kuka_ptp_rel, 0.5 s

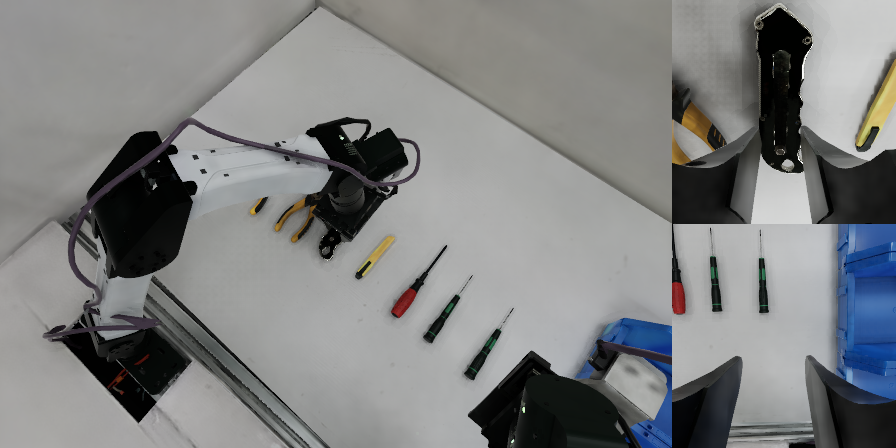R joints 32 71 74 -56 21 25, 277 -191 227, 67 -2 -75, -2 -100 1, 52. L joints -22 121 92 -53 -3 -21, 375 156 26, 15 0 -99, 1 -100 1, 33. Camera 155 -24 759, 28 24 -93, 63 -77 -1

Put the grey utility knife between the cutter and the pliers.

R: GRIP(52.4)
L: PTP_REL {A1 0.07, A2 0.52, A3 -0.25, A4 0.62, A5 0.16, A6 0.07}
L: GRIP(63.9)
